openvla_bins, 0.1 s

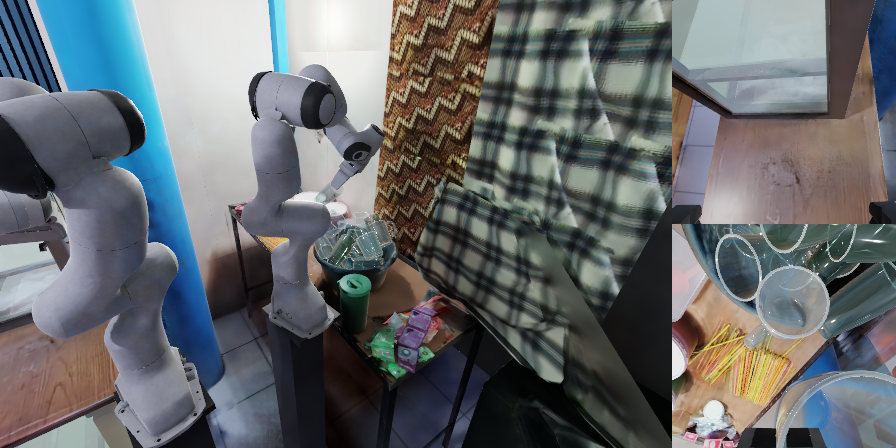R 10 -161 1293, -49 61 62, -40 47 -78, 4. L -834 67 828, -37 75 56, 76 -10 64, 78. Camera 590, 0 -88 -47

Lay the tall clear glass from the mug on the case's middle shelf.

107 123 133 137 119 128 0 128 128 128 128 128 128 255
